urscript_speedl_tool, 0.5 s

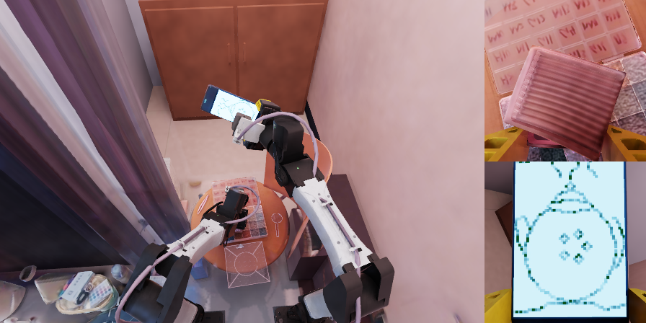R 25 462 555, -41 10 90, 38 -88 27, 75. L -44 809 440, 6 79 61, 99 5 -16, 48. Camera 894, -1 76 65, 100 2 0

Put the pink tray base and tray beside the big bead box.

speedl(in_tool([0.000, 0.000, 0.000, 0.00, 0.00, 0.00]), a=5) # right
rq_move(164) # right
speedl(in_tool([-0.048, -0.094, -0.044, 0.00, 0.01, 0.00]), a=5) # left
rq_move(134) # left
